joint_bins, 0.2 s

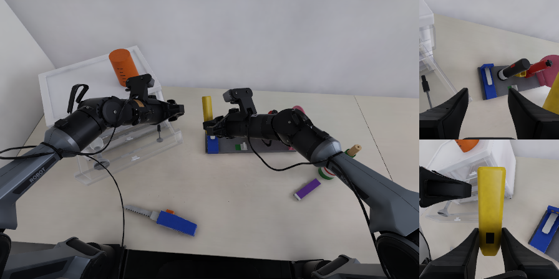R joints 22 91 -67 61 34 -42, 340 13 250, 38 75 -54, 60 -64 -48, 26. L joints -22 83 -64 -22 32 -4, 375 128 252, 60 -40 -69, -13 -90 41, 50. Camera 3 -2 709, 53 3 -85, 7 -100 1

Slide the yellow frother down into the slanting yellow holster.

128 128 128 128 128 128 0 123 126 125 105 127 149 131
